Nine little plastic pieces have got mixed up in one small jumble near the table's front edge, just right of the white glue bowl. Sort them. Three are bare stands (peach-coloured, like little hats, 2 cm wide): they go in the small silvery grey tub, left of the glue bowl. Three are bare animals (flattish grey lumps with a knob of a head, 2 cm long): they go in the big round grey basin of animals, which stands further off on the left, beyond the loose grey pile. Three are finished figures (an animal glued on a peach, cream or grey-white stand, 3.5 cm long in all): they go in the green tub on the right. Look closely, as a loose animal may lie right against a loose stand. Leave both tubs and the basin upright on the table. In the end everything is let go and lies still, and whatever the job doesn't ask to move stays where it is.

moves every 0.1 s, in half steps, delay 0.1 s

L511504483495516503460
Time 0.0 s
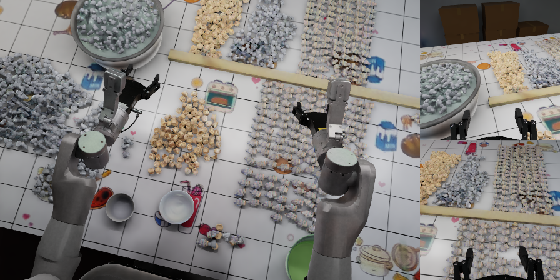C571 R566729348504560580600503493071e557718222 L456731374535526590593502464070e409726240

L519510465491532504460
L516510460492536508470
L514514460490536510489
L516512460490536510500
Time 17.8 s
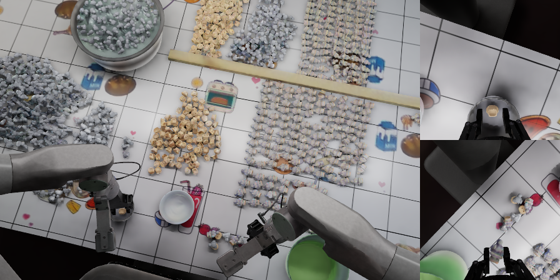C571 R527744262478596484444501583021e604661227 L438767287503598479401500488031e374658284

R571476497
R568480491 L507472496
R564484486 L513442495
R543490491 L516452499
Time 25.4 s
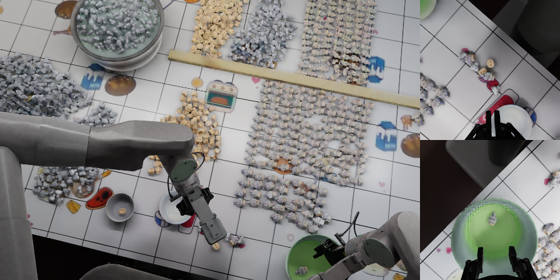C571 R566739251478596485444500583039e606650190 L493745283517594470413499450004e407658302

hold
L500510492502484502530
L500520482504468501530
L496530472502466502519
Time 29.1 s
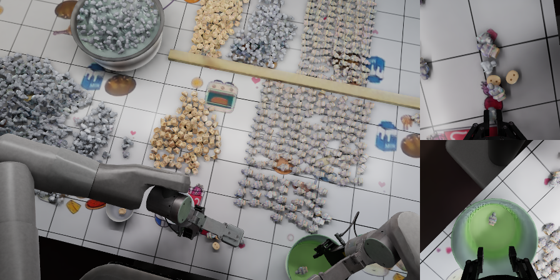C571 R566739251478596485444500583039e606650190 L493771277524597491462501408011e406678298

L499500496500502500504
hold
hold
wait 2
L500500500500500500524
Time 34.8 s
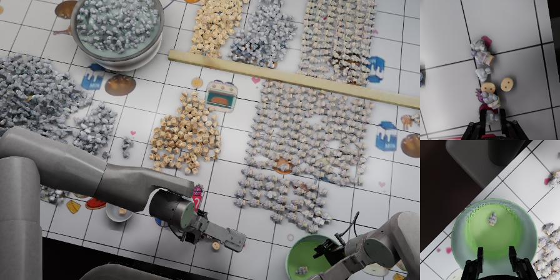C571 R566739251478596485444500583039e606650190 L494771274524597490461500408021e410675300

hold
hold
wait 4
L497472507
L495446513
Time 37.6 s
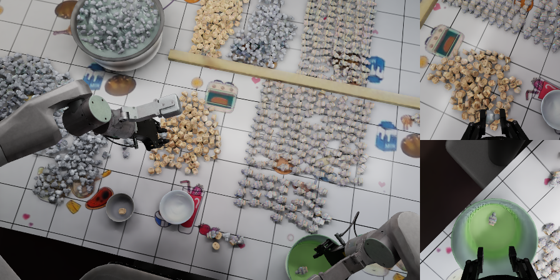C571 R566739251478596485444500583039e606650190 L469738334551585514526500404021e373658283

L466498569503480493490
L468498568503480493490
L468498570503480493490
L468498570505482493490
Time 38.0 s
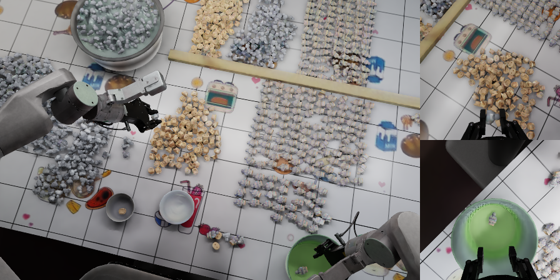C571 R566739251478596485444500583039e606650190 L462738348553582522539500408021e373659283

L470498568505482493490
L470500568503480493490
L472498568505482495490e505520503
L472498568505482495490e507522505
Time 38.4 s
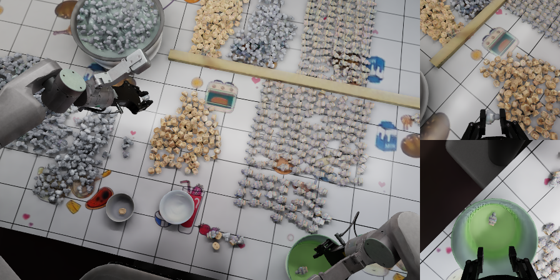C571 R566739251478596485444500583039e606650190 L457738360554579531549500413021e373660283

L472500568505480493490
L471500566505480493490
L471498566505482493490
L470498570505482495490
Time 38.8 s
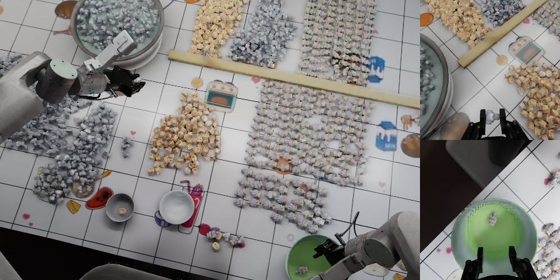C571 R566739251478596485444500583039e606650190 L450738374553574541562500421021e375663284

L472498568505482495490
L473498565505482495490
L470498568507480494490
L472498568507480494490
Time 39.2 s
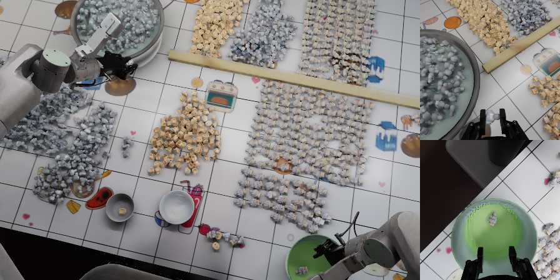C571 R566739251478596485444500583039e606650190 L445738386550571549570500429021e378665287

L473500565505482495490
L472500570505482495490
L474500567507482494490
L478504558505486495490e534524517
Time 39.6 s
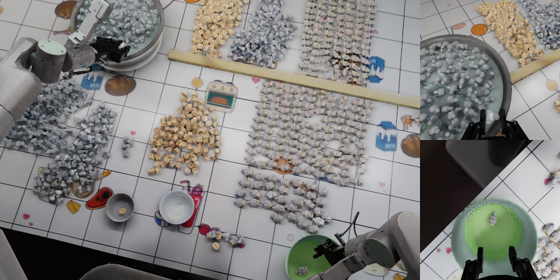C571 R566739251478596485444500583039e606650190 L438737401545567560580500440021e384668291

L480508549503490497490
L484510540502490498490
L489508533502492500490
L493504526
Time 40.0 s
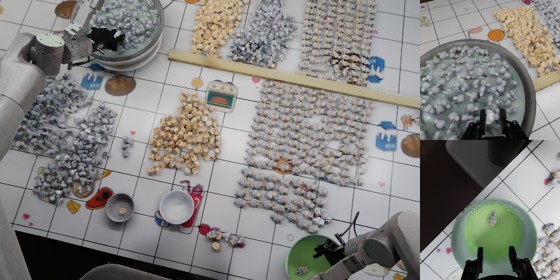C571 R566739251478596485444500583039e606650190 L435739409542565563583500444021e390671294

L495502515
L495504513
L497508513
L499510513
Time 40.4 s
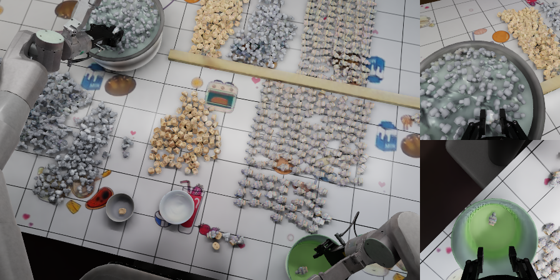C571 R566739251478596485444500583039e606650190 L433740412542565564584500445021e395672296

L496510511
L496508511
L496508511
L500506508500498500515
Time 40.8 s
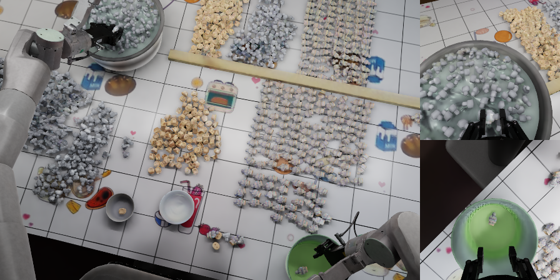C571 R566739251478596485444500583039e606650190 L433742414542565564584500445021e398673297

L501502504500498500515
L500500502500500498512
hold
hold
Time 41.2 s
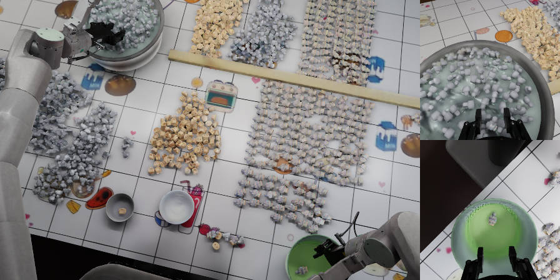C571 R566739251478596485444500583039e606650190 L432742415542565564584500445035e400674298

hold
hold
hold
hold
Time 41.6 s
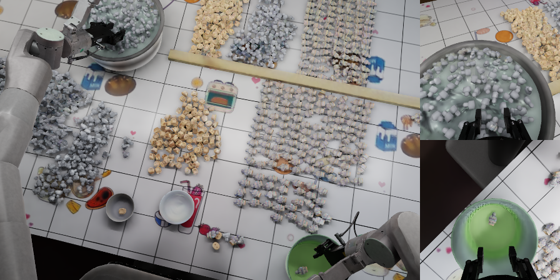C571 R566739251478596485444500583039e606650190 L433742415542565564584500445035e399673297

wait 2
L511488475498510502500
L524476452495522505500
L526474441495528505500
L528478439495528505500
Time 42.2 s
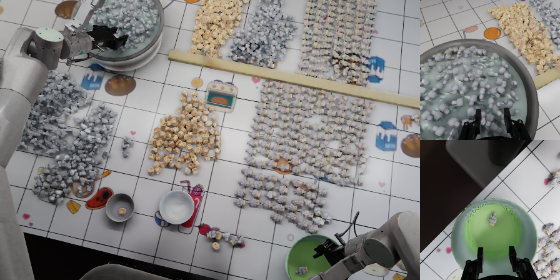C571 R566739251478596485444500583039e606650190 L437739407548567556576500435035e393671295

L526488433495528505492
L529490434495526505492
L529496434495526507494
L529496434495528507500
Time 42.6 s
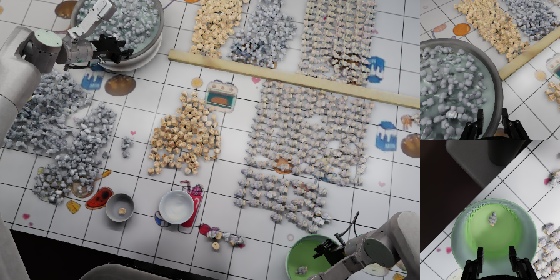C571 R566739251478596485444500583039e606650190 L444738393555571544562500422028e386667292

L528498432495528507500
L527500435497528507500
L529502434497528507500
L529504434497526507500e485500489
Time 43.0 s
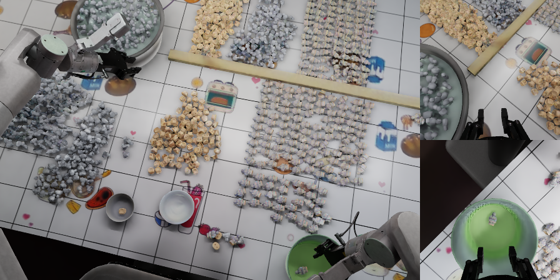C571 R566739251478596485444500583039e606650190 L450738380559575530545500411027e383664290

L531504434497528507500e488502490
L531506434497528505500
L529508434497526507500
L529508434498526509500
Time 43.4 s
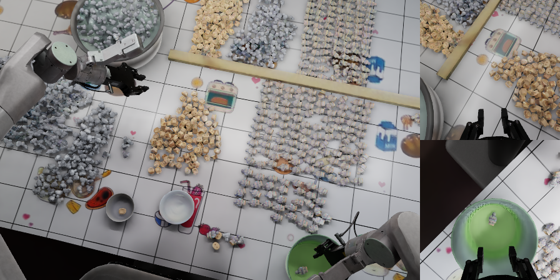C571 R566739251478596485444500583039e606650190 L456740366560578517527500404027e381664289

L528508432498528509500
L529508434500528508500
L529510434499528506500
L530510432499528506500
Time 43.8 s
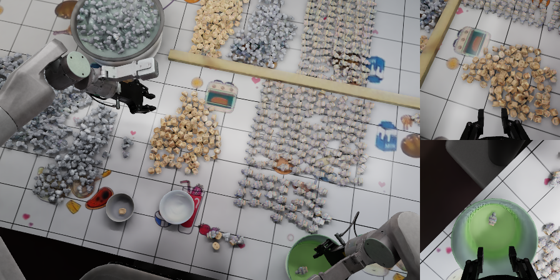C571 R566739251478596485444500583039e606650190 L461741354558582506509500400027e381662289

L531512434500528508500
L534510433500528508500
L533510433502528508500
L530510432502528508500e507508505
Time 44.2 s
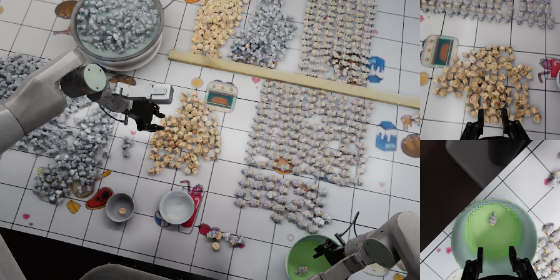C571 R566739251478596485444500583039e606650190 L468744340552585494488500401027e382662290

L532512432502530508500e510510506
L534512431499528506500
L534512431501528506500
L530514432502528508500
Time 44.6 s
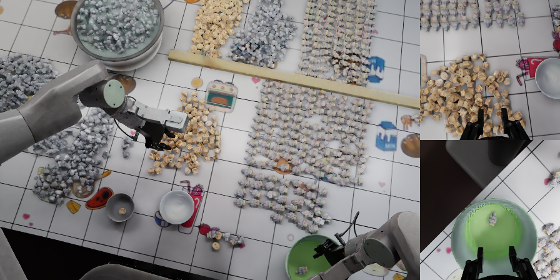C571 R566739251478596485444500583039e606650190 L474747326545588485468500405027e385663292

L530514432502530508500
L530514432504530507500
L532512432504528507500
L533512433504528507500
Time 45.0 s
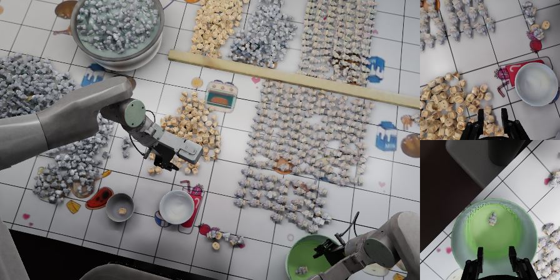C571 R566739251478596485444500583039e606650190 L480750313537590478450500414027e389662295

L531514434505530505500
L528516432505528505500
L530514432503528505500
L530514432506530507500
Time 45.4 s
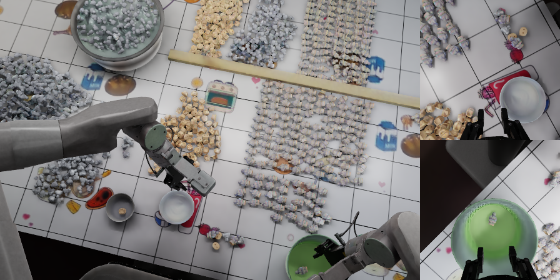C571 R566739251478596485444500583039e606650190 L485752302530592475435500424027e395663298

L531516434506530507500e544514515
L530516432505528505500e546518513
L532516430505528503500
L530518430505530505500
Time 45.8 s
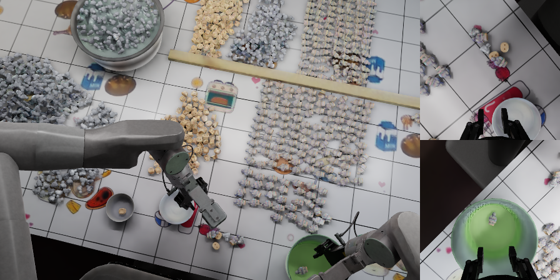C571 R566739251478596485444500583039e606650190 L492756287520595474420500440027e406665301

L528520432505528505500
L528522432505526505500
L525520437505524503500
L517512457504516501500
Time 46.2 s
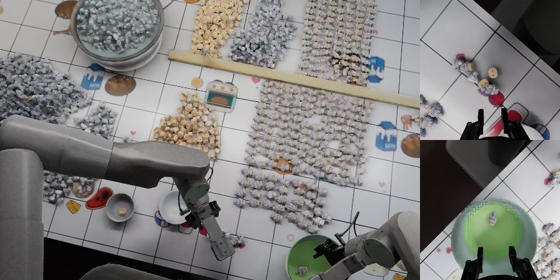C571 R566739251478596485444500583039e606650190 L497759276513596475411500454027e416667303

L512512469502510502500
L512514471502506502500
L512514471
L509512476500504500500
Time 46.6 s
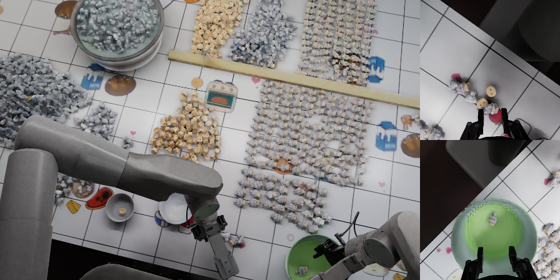C571 R566739251478596485444500583039e606650190 L501762269510597476408500460027e423668303

L508510480
L507508484
L506508489
L504508489502502500500
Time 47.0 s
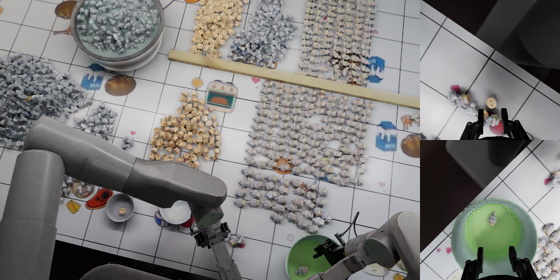C571 R566739251478596485444500583039e606650190 L502763265510596476408500461027e426670303

L504508489
L503506487500502502500
L502504491
hold
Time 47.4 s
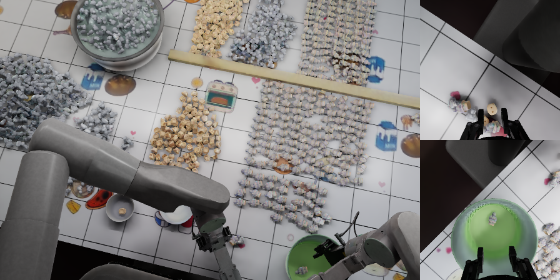C571 R566739251478596485444500583039e606650190 L503764263510597476407500463027e428671303

hold
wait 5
L498506502
L498512502
L500512502
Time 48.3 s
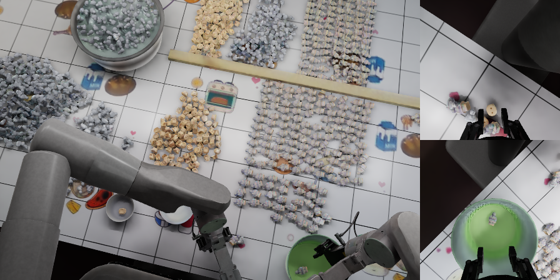C571 R566739251478596485444500583039e606650190 L503766264509597476407499462027e428672302

L500512500
L502514500
L500514500
L502512500
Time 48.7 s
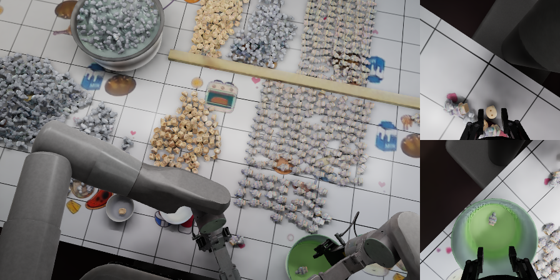C571 R566739251478596485444500583039e606650190 L503768264509597476407499462027e428673302

L502514500
L502512500
L500510500
L502510502
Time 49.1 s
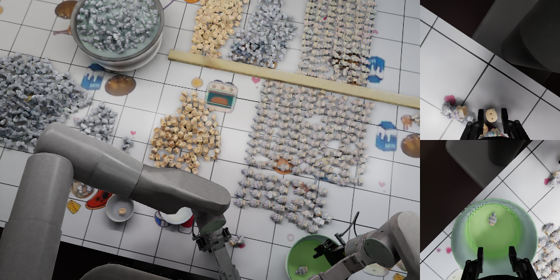C571 R566739251478596485444500583039e606650190 L503771264509597476407499462027e429674302

L502506500500502498480
L502502500500502498480
L500500502502500500488
L500500502502500500492
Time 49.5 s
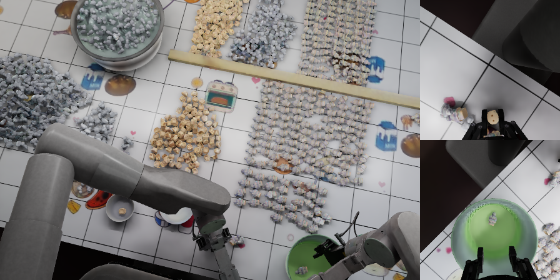C571 R566739251478596485444500583039e606650190 L503771263509597476407500463016e429675302

L500498500500500500492
L500498500500500498492
hold
hold
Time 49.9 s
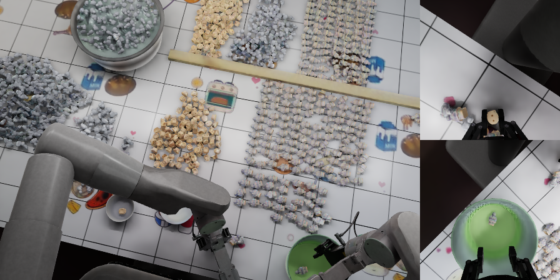C571 R566739251478596485444500583039e606650190 L503771263510597476407500463016e429675302

hold
hold
R500500500500500500490 L498472502
R500500500500500500490 L497446503
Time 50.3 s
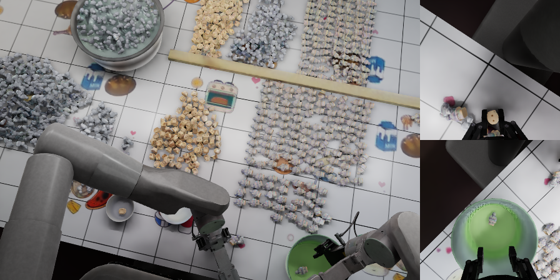C571 R566739251478596485444500583036e606650191 L502770263509597476407500463016e427673302

R475500509500504500493 L478440513502494500490
R453500519500508500500 L457448520502488502490
R458500513 L465470516500490502490
R454500514500504500500 L461486517502492500490
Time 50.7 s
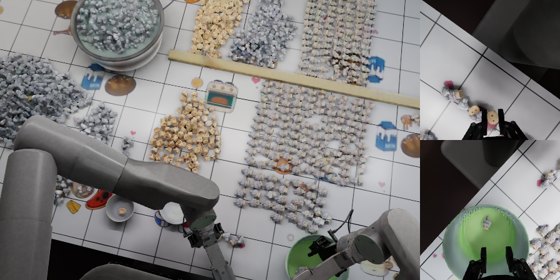C571 R560739253478597486447500585030e607651195 L497760266510597477409500458016e419668303

R441502521500510500500 L444492523502490500490
R429502522500508502500 L432496527500486502490
R429504522500508502500 L433498529500486502490
R429506522498508502500 L432498527500488500490
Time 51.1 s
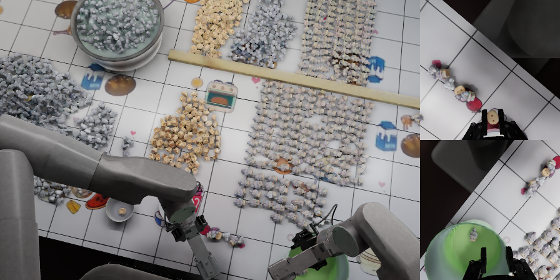C571 R550739257477597488454500589030e608652203 L487759270511597479413500451016e408665302

R429506520498506500500 L432498527502488500490
R431508519500506500500 L432500527502486502490
R429510520500508502500 L434500525500486502490e425496465
R428514518500508502500 L434500527500486502490e426496461
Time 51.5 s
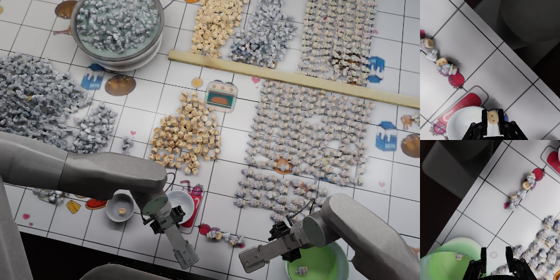C571 R537741262476597490461500592030e607655216 L473759276513597481417500444016e393662297

R430516517500508500500 L433500523500486500490
R432520515498508500500 L433500523500486500490
R432524515498508502500 L434500525500486502490
R433530513500508502500 L432502527500486502490
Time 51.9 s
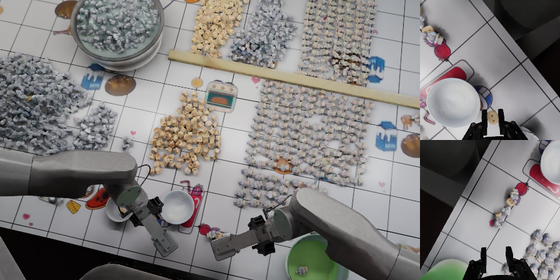C571 R524744266475597492469500595030e603660229 L460759281514598483423500437016e380661289

R434536508500508500500 L432502527500488502490
R437540504498508500500 L432502527500486502490
R439544503498508500500 L433502529500486502490
R463528500 L457502518500490502490
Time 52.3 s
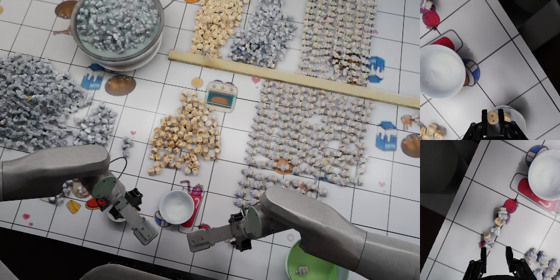C571 R511753269475597495477500597030e597668240 L445759287515598485429500430016e369658279

R467524497498504502500 L466510514500494502490
R466528505498508502500 L464514514500496500490
R465530499498506500500 L460516515500494500490
R477518499 L475510509
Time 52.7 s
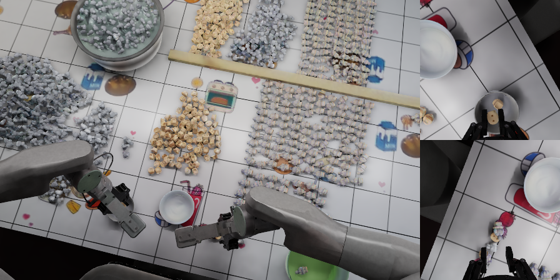C571 R505758270475597495481500598030e593674245 L439761290515598486431500427016e366658274

R481516498 L488514503
R486518503500502500500 L494516501
R486520501 L494516499
R487516499 L496514499
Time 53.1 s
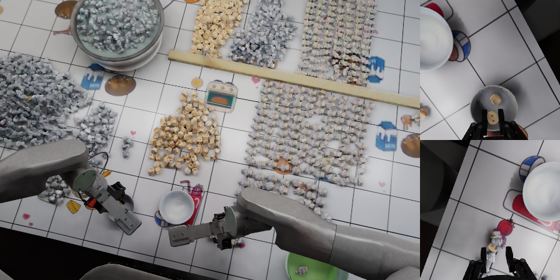C571 R502761270475597495482500598030e590677246 L437763291515598486432500427016e365658273

R487514499 L496514499
R490514500498502500500 L498512498
R490514500 L498512500
R490512500 L498512500
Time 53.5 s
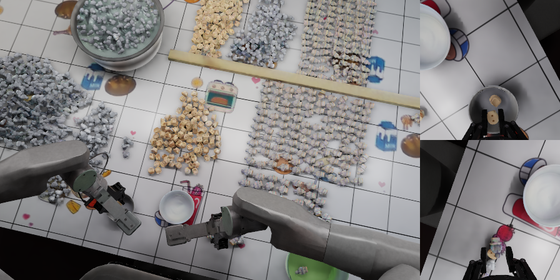C571 R501763270475597495483501598030e589679247 L437765291515598486432500427016e365659273

R492506500 L498508498500500500517
R496504499 L498504498500500500517
L498502498500500500513
hold
